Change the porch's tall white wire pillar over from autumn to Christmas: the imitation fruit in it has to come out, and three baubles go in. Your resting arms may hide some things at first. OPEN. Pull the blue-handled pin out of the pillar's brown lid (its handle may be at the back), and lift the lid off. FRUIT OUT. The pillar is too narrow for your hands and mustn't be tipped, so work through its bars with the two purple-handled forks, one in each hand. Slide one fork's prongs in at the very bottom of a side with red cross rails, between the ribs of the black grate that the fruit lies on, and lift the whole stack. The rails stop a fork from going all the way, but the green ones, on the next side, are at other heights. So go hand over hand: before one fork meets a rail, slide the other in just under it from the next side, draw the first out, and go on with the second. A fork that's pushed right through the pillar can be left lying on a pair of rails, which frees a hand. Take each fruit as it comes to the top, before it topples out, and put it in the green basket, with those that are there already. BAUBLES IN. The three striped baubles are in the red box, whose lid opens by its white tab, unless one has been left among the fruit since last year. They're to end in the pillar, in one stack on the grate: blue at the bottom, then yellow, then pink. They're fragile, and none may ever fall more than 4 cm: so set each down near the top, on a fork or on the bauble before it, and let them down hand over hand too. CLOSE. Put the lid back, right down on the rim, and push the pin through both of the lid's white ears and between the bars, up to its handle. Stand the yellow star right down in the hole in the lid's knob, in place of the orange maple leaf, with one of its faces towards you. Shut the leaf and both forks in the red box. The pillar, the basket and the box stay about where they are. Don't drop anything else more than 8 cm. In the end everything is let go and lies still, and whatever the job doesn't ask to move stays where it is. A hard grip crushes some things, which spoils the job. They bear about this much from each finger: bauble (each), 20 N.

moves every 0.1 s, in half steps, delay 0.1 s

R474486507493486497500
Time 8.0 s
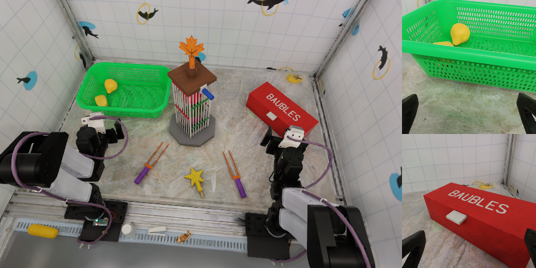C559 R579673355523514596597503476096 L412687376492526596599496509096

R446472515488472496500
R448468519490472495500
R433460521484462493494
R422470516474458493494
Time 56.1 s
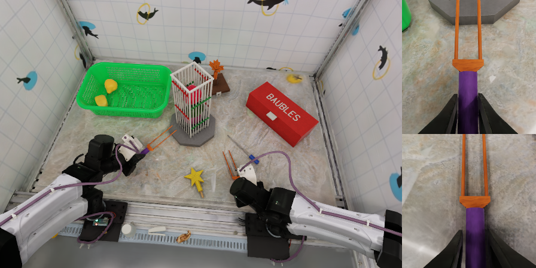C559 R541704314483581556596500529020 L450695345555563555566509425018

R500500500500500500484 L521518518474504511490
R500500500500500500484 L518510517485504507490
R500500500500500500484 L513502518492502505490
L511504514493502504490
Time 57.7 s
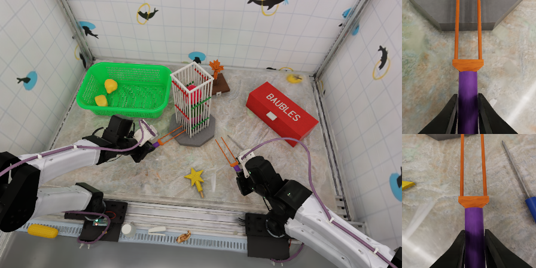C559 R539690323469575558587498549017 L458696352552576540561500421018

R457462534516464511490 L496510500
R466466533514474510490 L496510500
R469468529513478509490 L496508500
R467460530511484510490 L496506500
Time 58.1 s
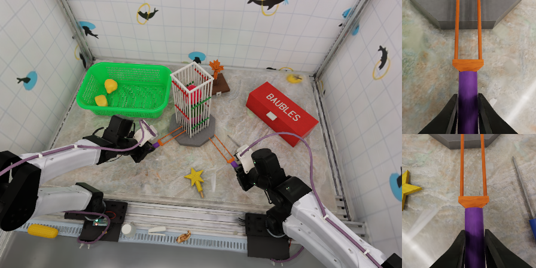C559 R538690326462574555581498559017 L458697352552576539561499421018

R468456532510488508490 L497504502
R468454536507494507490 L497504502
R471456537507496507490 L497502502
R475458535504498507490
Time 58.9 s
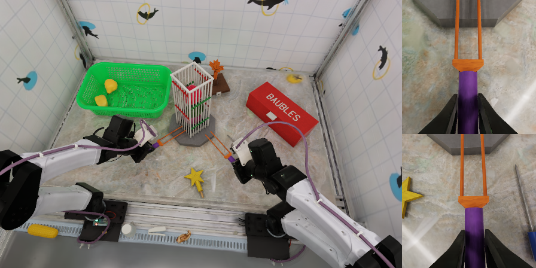C559 R536688330462577552579498561017 L458697353551577539562500421018

R482472516510496508490
R482472516510496508490
R482472516510496508490
R484478512507496507490
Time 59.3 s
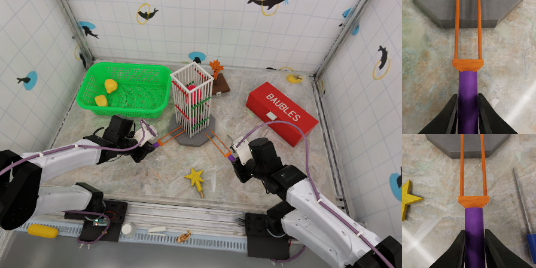C559 R535686331461575553579498561017 L458697353551576540562500421018

R490488506503498505490
R494496501
hold
hold
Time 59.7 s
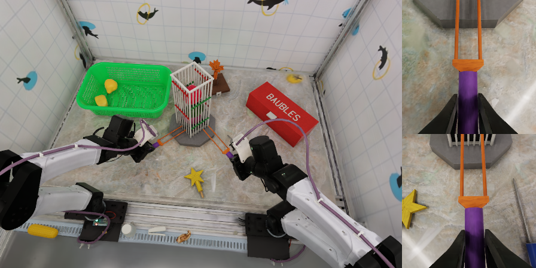C559 R534684333458573554578499562017 L458697353551576540562500421018

hold
hold
L509498511505496497490
L520496521509490492490
L530500526507492493490
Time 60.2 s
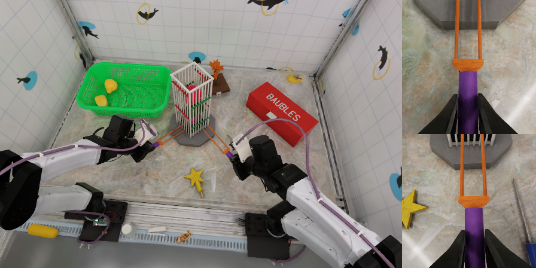C559 R534684333458573554578499562017 L458697353551575541562500422018

L537504529505494497490
L540504534502496499490
L546494540
L554480551505498497490
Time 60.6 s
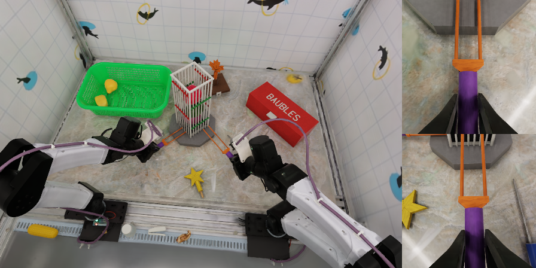C559 R533684333458573554578499562017 L463700355551576541563500423018

L556478555507498496490
L550486546503500498490
L543496539500500500490
L527486521498500501490
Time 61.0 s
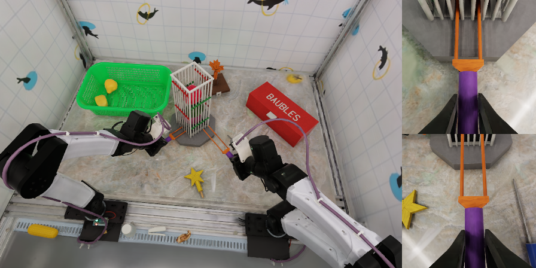C559 R533684333458573554578499562017 L470700361551576541563500423018

L515472509497500502490
L507458503
L502448499
L502442499
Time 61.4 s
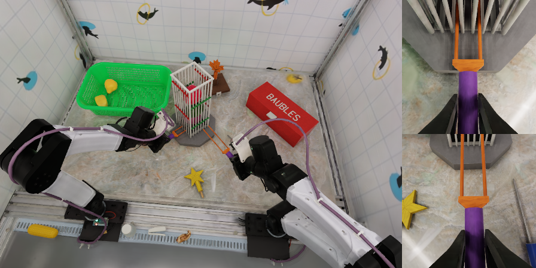C559 R533684333458573554579499562017 L472697363551576541563499423018

L501440497
L501442497
L503436498
L509424506505502497490
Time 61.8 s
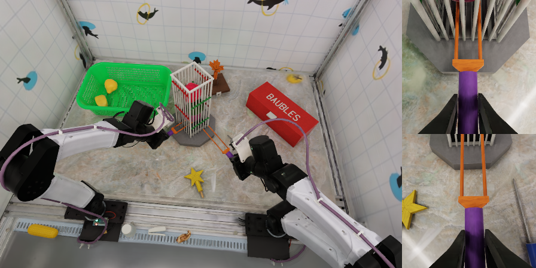C559 R533684333458573554579499562017 L472691363550577540564499423018

L516414514510502494490
L515432512508502495490
L511450507507502496490
L508466505505502497490
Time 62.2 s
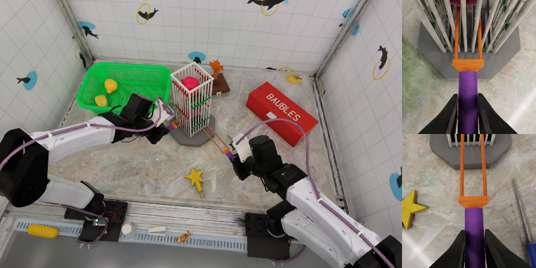C559 R533684333458573554579499562017 L472683364550576541564500423018

L507468503
L507470503
L507470503
L508472505
